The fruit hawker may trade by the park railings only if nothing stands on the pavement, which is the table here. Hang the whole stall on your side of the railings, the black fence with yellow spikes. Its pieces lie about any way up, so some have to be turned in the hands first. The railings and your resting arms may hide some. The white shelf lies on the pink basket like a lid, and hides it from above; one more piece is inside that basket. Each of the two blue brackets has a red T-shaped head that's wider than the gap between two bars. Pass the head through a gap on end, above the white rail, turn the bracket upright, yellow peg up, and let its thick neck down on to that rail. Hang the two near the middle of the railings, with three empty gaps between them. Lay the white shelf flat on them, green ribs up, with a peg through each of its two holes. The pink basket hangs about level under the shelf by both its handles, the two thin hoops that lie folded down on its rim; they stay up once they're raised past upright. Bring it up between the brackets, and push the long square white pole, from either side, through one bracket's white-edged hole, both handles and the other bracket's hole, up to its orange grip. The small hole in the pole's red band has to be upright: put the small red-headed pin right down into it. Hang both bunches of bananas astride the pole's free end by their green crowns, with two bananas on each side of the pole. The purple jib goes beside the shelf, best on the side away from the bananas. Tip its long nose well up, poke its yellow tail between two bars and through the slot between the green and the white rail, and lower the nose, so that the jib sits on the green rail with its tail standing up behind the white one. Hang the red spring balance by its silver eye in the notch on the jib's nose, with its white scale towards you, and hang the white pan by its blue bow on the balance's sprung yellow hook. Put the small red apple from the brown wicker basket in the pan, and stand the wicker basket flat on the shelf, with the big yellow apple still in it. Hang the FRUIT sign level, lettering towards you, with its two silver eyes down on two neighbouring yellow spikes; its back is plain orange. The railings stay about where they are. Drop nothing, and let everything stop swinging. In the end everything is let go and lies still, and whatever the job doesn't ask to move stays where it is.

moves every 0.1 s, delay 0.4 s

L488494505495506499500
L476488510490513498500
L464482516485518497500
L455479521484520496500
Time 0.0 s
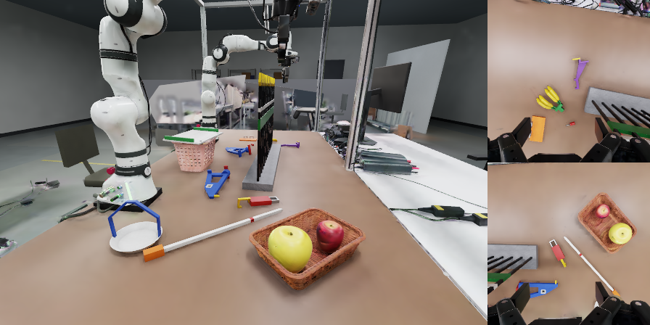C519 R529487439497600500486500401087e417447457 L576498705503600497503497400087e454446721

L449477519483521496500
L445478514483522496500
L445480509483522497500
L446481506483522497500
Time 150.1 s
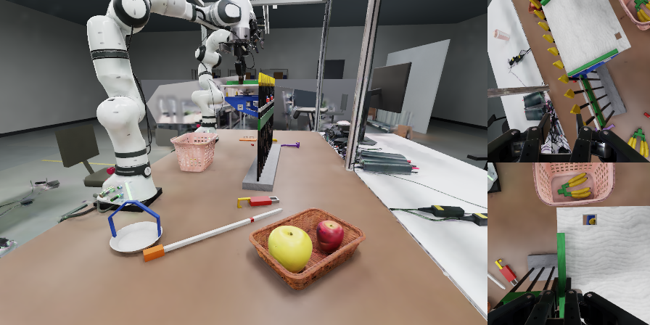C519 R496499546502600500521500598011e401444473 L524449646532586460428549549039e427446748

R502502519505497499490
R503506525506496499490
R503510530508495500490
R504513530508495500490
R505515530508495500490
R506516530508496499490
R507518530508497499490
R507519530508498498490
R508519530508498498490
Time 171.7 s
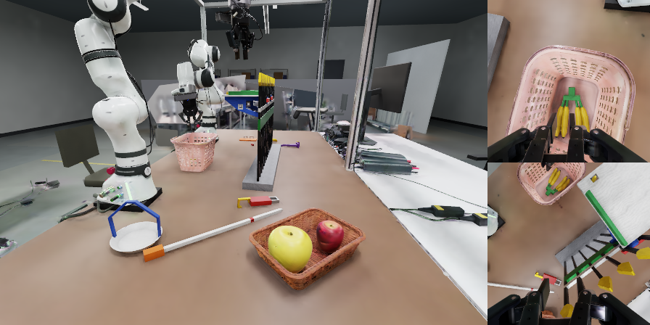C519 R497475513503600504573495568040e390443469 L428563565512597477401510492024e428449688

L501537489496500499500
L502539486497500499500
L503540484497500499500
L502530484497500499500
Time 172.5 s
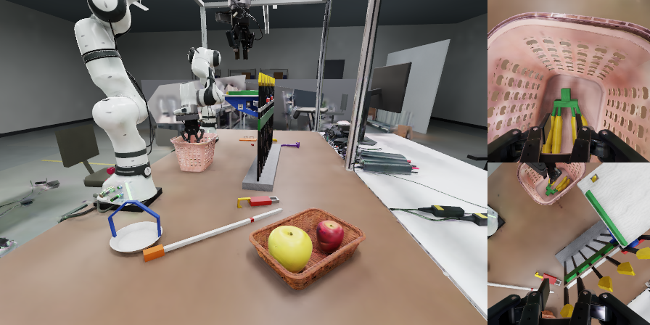C519 R497475513503600504573495568040e390443469 L428586563510597477401509493037e431457675

L501528480497500498500
L502525481496500498500
L501522482496500498500
L501519483497500498500
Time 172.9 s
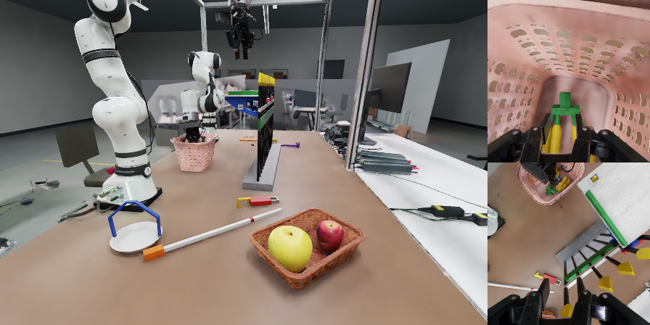C519 R497475513503600504573495568040e390443469 L430596561510597477401509493037e432462669

L501515484497500498500e501515486
L501512485497500498500
L501509486497500499500
L501509488497500499500
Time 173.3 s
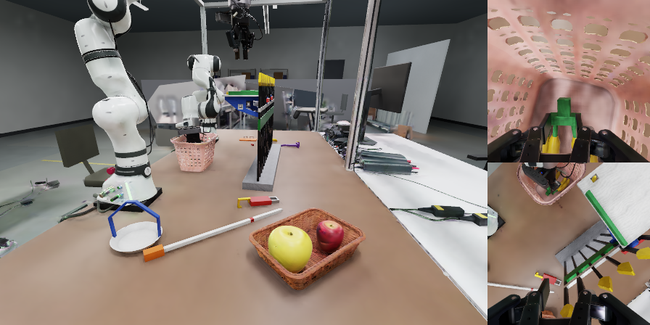C519 R497475513503600504573495568040e390443469 L430604558510597477401509493037e432467663

L501510488497500499500
L500510488497500499500
L500509489497500499500
L500507489497500499500
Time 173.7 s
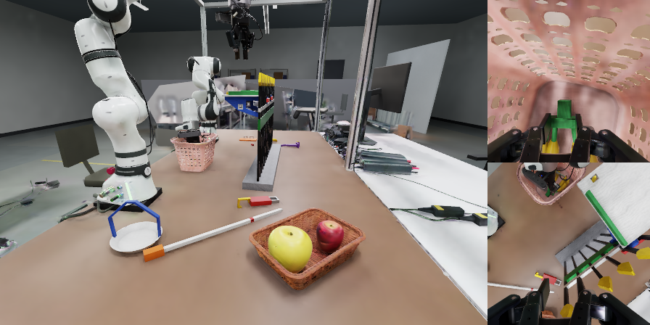C519 R497475513503600504573495568040e390443469 L431607557511597477401510493037e432469661

L501505491497500499500
L501505492
L501505492
L501505493497500499462
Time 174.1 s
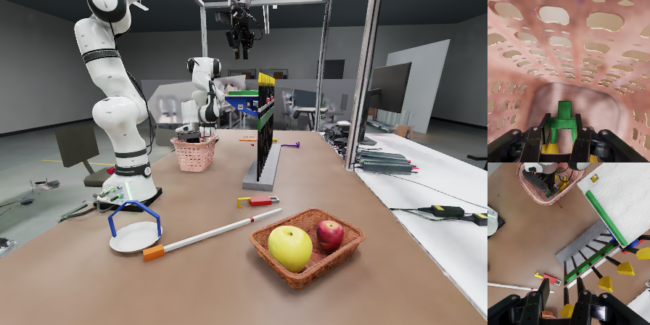C519 R497475513503600504573495568040e390443469 L431608556511597477401509493037e432471660

L500505494498500499462
L500505496499500499465
L501504499500500499475
L501503501501500500485
